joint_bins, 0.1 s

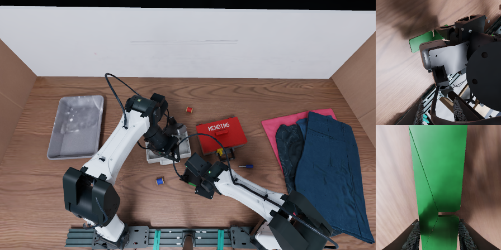R joints 47 91 49 -43 0 -24, 185 -58 44, 6 6 -100, 94 -35 4, 31. L joints -22 105 94 -90 35 13, 248 54 207, -34 -48 -81, -40 -71 58, 25. Camera 41 18 876, 45 -1 -89, 0 -100 1

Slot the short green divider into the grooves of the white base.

128 127 127 129 128 126 70 127 128 127 130 129 127 67
